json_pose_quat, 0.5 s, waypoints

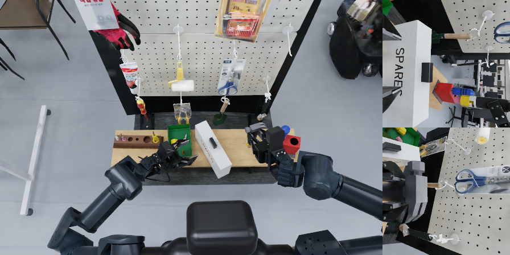R 427 -169 427, 84 27 -46, 30 -95 0, 30. L 425 64 291, 46 -82 -35, -87 -49 -1, 68. Camera 15 48 1322, 44 1 -90, -1 -100 -2
{"right": {"position": [0.427, -0.169, 0.427], "rotation": [0.079, -0.845, -0.131, -0.512], "gripper": 0.030}, "left": {"position": [0.425, 0.064, 0.291], "rotation": [0.285, 0.708, -0.417, 0.494], "gripper": 0.068}}

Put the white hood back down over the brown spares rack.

{"right": {"position": [0.424, -0.274, 0.419], "rotation": [0.050, -0.851, -0.079, -0.517], "gripper": 0.000}, "left": {"position": [0.432, 0.024, 0.318], "rotation": [0.286, 0.715, -0.450, 0.452]}}
